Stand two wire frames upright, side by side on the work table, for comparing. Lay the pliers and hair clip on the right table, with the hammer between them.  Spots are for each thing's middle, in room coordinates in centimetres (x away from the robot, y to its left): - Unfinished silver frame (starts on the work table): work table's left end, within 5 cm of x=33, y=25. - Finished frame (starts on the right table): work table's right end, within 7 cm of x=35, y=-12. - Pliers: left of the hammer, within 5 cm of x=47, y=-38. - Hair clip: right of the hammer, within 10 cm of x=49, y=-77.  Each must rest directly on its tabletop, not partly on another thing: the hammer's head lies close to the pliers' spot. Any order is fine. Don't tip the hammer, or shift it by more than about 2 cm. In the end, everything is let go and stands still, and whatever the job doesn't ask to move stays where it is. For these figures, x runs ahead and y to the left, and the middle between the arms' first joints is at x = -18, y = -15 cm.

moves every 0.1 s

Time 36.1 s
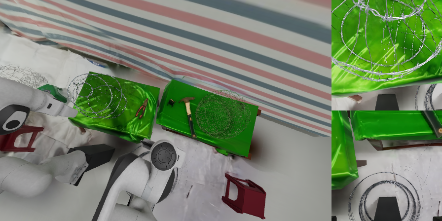C578 R494656237496600495592502462079e454565133 L369650286501600500593499463078e328565179

R501506508 L501495504500503500466
R503511517 L501490507500507500466
R504519528 L502481514500514500483
R505527538 L503474520499520500500
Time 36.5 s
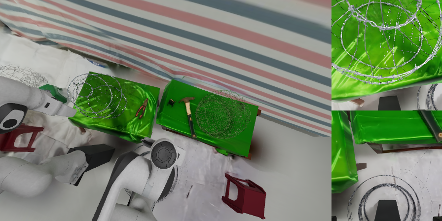C578 R495657240497600497592501462079e455564136 L370646288502600502590499456043e328565180

R505532544499500500500 L503471524498524501500
R505535548 L504470528498525502500
R504536549 L505474530498526502500
R504535548 L505477531497527503500
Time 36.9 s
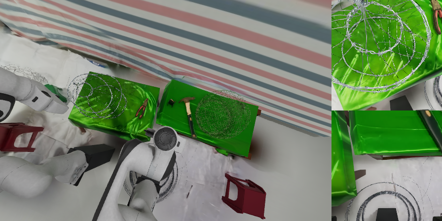C578 R498665251499600497593500463079e461560151 L371636295503600503576500435045e327564184

R504534548 L505481530497527503500
R503533548499502501500 L505483530497527503500
R503532548 L505485530497527503500
R503533547 L504487530497527503500
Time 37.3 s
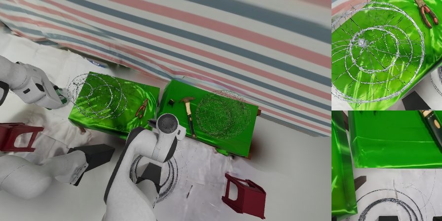C578 R499673263498600497593500463079e467559168 L372630303503600503556500417045e328562191

R503533547500502501500 L504489530497527503500
R504533547 L504490530498527503500
R504534547 L504491529498526503500
R504534547500501500500 L504492528498526503500
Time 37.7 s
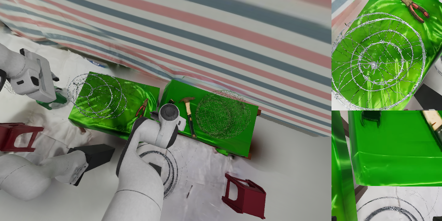C578 R501681275498600498593501463079e472562183 L374626311503600502533501406045e329560198

R505534547 L503494523498521503500
R505534547 L502496519498516503500
R505534546500501499500 L501498512498510503500
R506534546 L500500507498506503500
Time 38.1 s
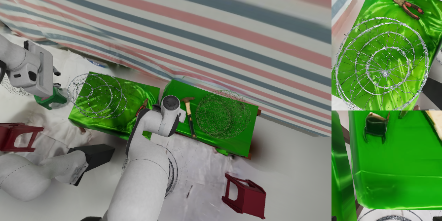C578 R502688285497600498593502463079e476566194 L375625315503600502519501402045e331559203

R506535546501501498500 L499501504498504503500
R506533545 L498502503498503503500
R505527535 L498502503498502502500
R505524530 L498502503498502502500
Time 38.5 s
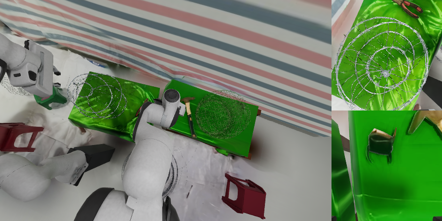C578 R503697297497600499593502463079e479574206 L375625316502600501517501402045e331559204

R505520527 L498502503498502502500
R504518524 L499501502
R504516522
R503514517
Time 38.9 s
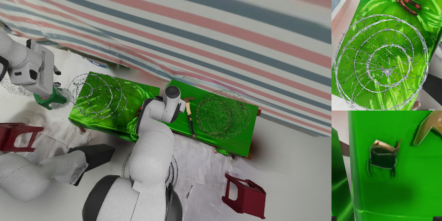C578 R504700303497600500593502463079e481578212 L374625317501600499516499401045e332559205

R502513515
R502512513
R502512512
R502511512
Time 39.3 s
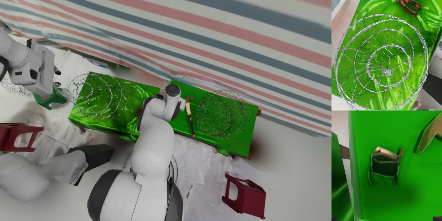C578 R505702306497600500593502463079e482580214 L375625317501600499516499401045e332559206

R502512511
R502511510
R502510508
R501508506
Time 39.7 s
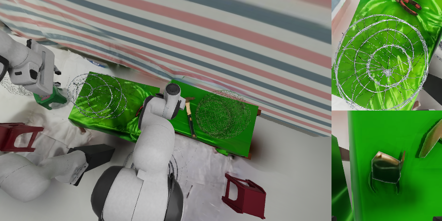C578 R505704308497600500593502463079e482582216 L375625317501600499516499401045e332559206

R501506504
R501505503
R501505502
R501505502
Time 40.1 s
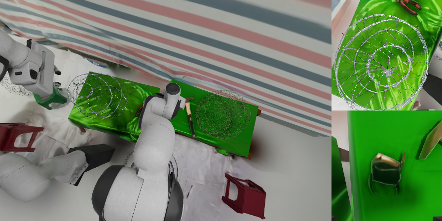C578 R505704309498600500593502463079e482582216 L375625317501600499516499401045e332559206

R500505502
R501504501
R501502500
hold
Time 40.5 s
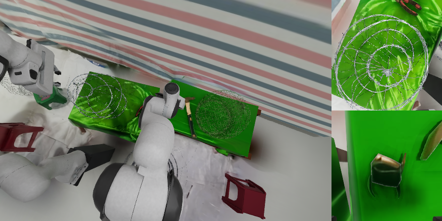C578 R505705309499600499593501462079e482583217 L375625317501600499516499401045e332559206

hold
hold
hold
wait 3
R503504507501500500489 L507509501500502500500
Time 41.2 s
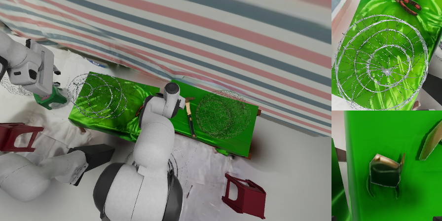C578 R505705309499600499593500462074e482584218 L374625317501600499516499401045e332559205

R506510514501500500489 L514517502500505500500
R510519523 L521528503500507500500
R512527528500499500505 L527537505501507500500
R510526524 L524532506500505500500
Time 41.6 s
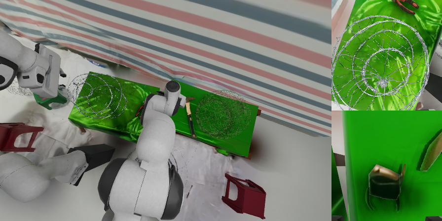C578 R507708314500600500593500462066e483587221 L378631316500600500510500400045e332559206

R508530519 L519533507500503500500
R506530513 L513530507
R504524509 L510524507
R503522507 L508520505
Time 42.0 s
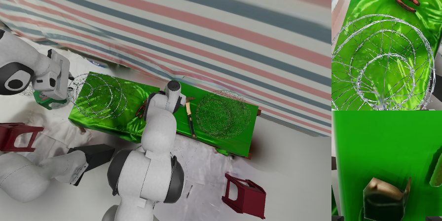C578 R508715316499600498593500462066e484593225 L380637316500600499508499400045e334559209

R503519506 L508515505
R503517505 L507513505
R503515505 L507511506
R502514506503499500500 L507511506
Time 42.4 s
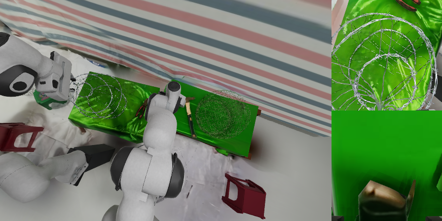C578 R509720316499600497593500462066e485596227 L380640316500600499508499400045e334559210

R502514506503499500500 L507511506
R502512506503499500500 L507510506
R502512506503499500500 L507510506
R502511505503499500500 L507509507
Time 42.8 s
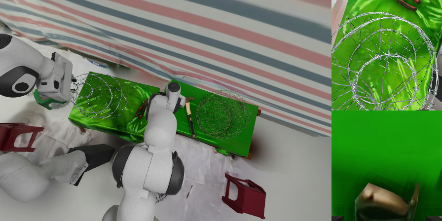C578 R509722317499600497593500462066e485598228 L380642316500600499508499400045e334559210

R502509505503499500500 L507508507
R502508505503499500500 L507507507
R502507505503499499500 L507507507
R502505505503499499500 L507507506
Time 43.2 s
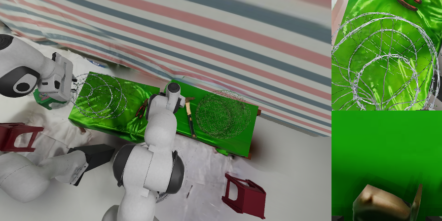C578 R509724317499600497593500462066e486598229 L380642316500600500508500400045e335559210

R502505505503499500500 L506506505
R502504505 L505504504
R502504505 L505501502
R502504504 L504498501
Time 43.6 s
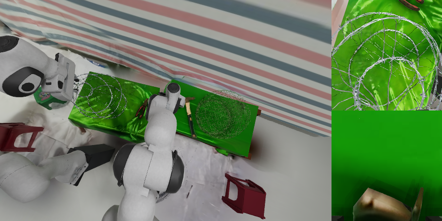C578 R509724317499600499593500462066e485599229 L381645317500600500508500400045e336559212

R502504503 L503496501
R501502502 L501496501
L500497501
hold
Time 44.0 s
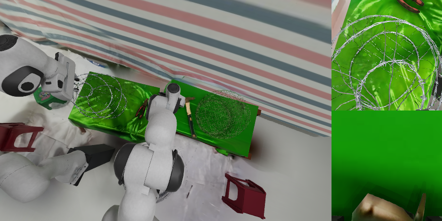C578 R509725318500600499593500463066e486600229 L382644318501600500508500400045e336559212

hold
hold
hold
hold
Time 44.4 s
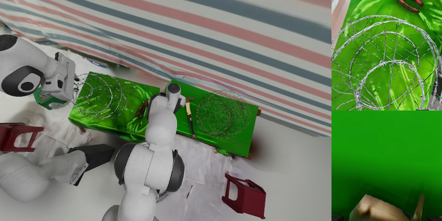C578 R509725318500600499593500463066e486600229 L382644318501600500508500400045e336559212

hold
hold
hold
R498500500500500500494 L500500500500501500494
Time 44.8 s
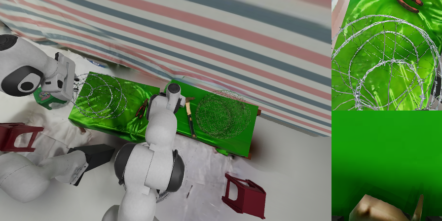C578 R509725318500600500593500463065e486600229 L382644318501600500508500400042e336559212

R499500499500500500494 L500500500500501500494
R499500499500500500489 L500500500500500500489
R499500499500500500489 L500500500500500500489
R500500499500500500489 L500500500500500500489
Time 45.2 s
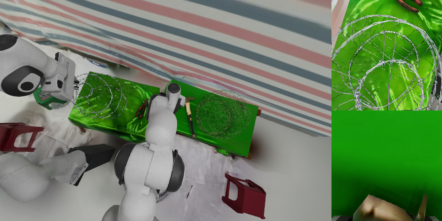C578 R509725318499600500593500463050e486600229 L382644318501600500507500400022e336559212

R500500499500500500489 L500500500500500500489
R500500499500500500494 L500500500500500500489
R500500499500500500494 L499500500500500500492
R500500499500500500494 L500500500500500500495
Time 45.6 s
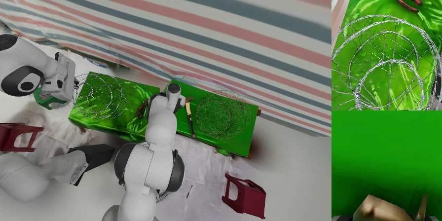C578 R509725318499600500593500463050e486600229 L382644318501600500507500400014e336559212

R500500499500500500504 L500500500500500500495
R500492499 L499494500500500500495
R500484499 L499488500500500500504
R502472496 L497479502
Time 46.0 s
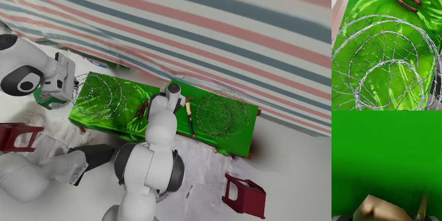C578 R509724318499600500593501463050e486599229 L382643317500600499507499400014e336559212

R503460493 L495470505
R504459488 L493469507
R505463482 L491471507
R502474482 L492479504
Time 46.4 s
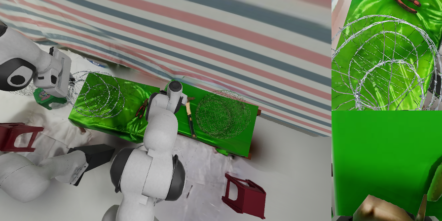C578 R511716319500600502593501463050e485595226 L381638319500600498507498400014e336559212

R500484484 L494486501
R498491488497500501500 L496490499
R497494490 L497492498
R497495492 L497492498
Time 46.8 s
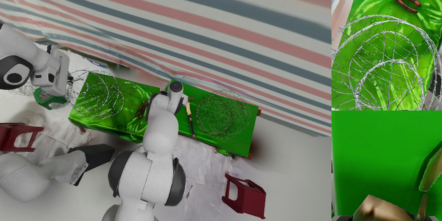C578 R511714316500600501593501463050e485592224 L380636320500600499507499400014e336559212

R498494493 L498493498
R499493495 L498495498
R500495497 L500498498
R500497499
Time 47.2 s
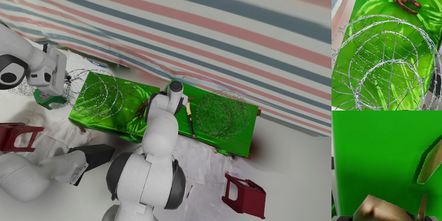C578 R511712315499600499593501463050e485591223 L379633319501600500507499400014e335559210

L501503499
R500502501 L501503499
R500503501 L501503499
R500502501 L501503499
R501502502 L501503499
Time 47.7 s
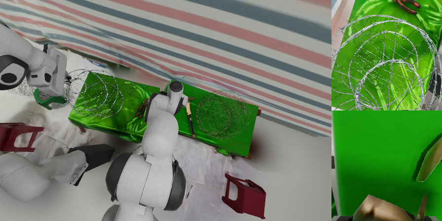C578 R511712314499600499593501463050e485590223 L379634319501600499507499400014e335559210

R501502502
R501502502
R501502502
R501502502 L499500502
R500502502 L499500502
R500502502
R500502502
R501502502
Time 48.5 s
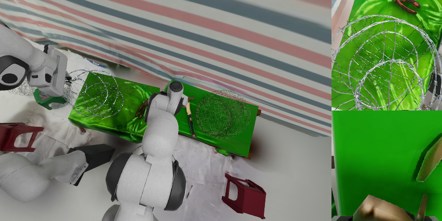C578 R511712314499600499593501463050e485590223 L379634319501600499507499400014e334559210

R501502502
R501501502
R501500503
R501500503
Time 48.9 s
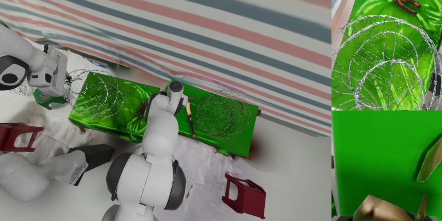C578 R511712314499600499593501463050e485590223 L379634319501600499507499400014e334559210

R501500502
hold
hold
hold
R505500492 L492500506
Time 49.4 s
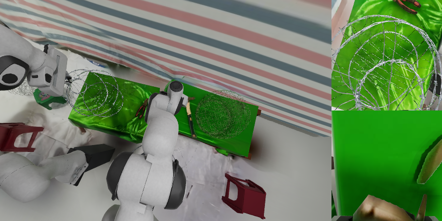C578 R511712315499600499593501463050e485591223 L379634319501600500507500400014e334559210

R509500484 L483499512
R515500473 L472499519
R519499463 L465498525
R520497456 L461497530
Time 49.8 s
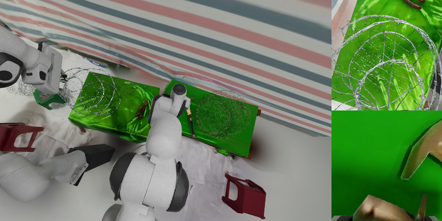C578 R516715310499600499593501463050e488590222 L371634323501600500508500400014e334559211

R519493452 L459496534
R517494451 L460497536
R514496454 L462499535
R508496463 L473500528
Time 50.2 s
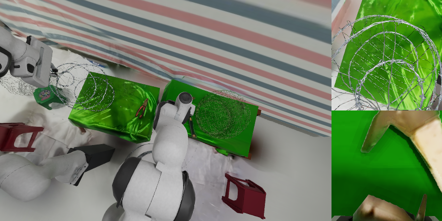C578 R523716300499600499593501463050e491587218 L359634330501600501509500400014e334559214

R503503472 L480507523
R500507479 L486512519
R498510484 L489514516
R499511486 L489514514
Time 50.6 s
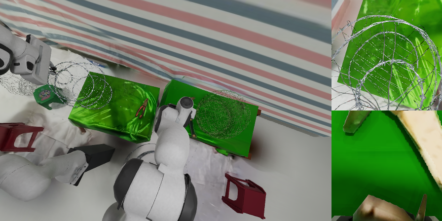C578 R524719295499600499593501463050e492587217 L355637334500600500508500400014e335559218

R500509489 L492510512
R500509492 L494508509
R500509493 L497508507
R500509494 L498508506
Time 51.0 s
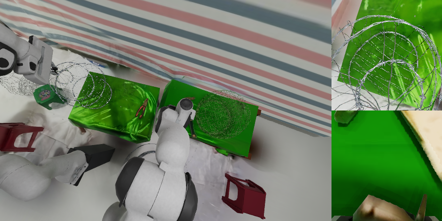C578 R524721294499600499593501463050e492588218 L354640336499600500508500400014e336560220

R500509495 L498509505
R500509495 L497511504
R500508496 L497511503
R500505496500500499518 L497509503499501498531
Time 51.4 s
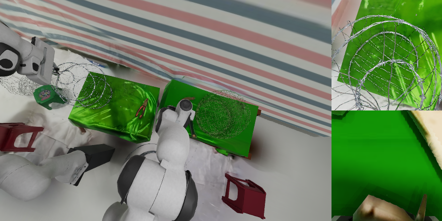C578 R524724293498600499593501463050e493589219 L353642336499600500508500400014e337560221

R500503497500500499518 L498506502499501498531
R501501497500500499513 L498504502499501498522
R501500497 L498504501
R501500497 L498504501
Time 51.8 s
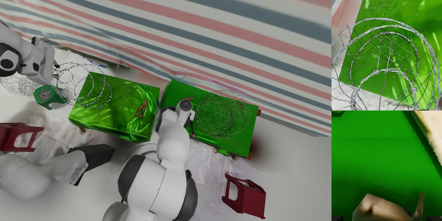C578 R524724293499600499593501463067e493589219 L353642337499600501508501400046e337560221

R501500497 L498504501
R500500498 L499504501
R499500498 L501504500
R498500498 L502504500
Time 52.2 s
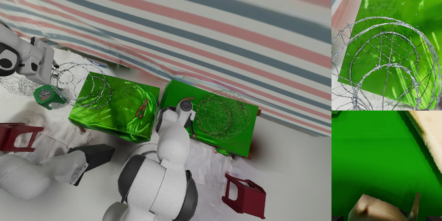C578 R525724293499600499593501463067e493589219 L352643337500600500507500400045e337560222

R497500498 L503503500
R498500498 L502502500
R499499499 L501500501
hold
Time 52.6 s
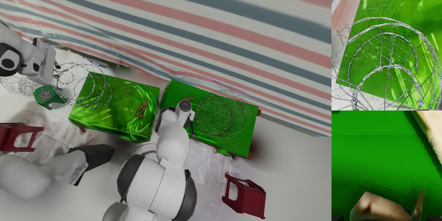C578 R524725293499600499593500463067e492589219 L353644337501600499507499400045e337560222

L500498501
L500498501
L500498501
L500498501
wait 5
R499488500 L500490499
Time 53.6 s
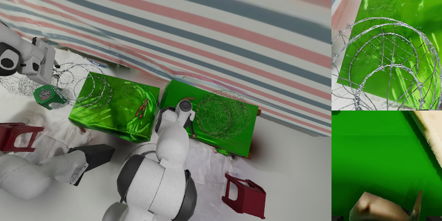C578 R524724293499600499593500463067e492589219 L353643337501600500507500400045e337560222

R499478499 L500479499
R494462499500500500511 L496460493
R488448497499500501511 L492444486
R476453496498501501507 L487443475
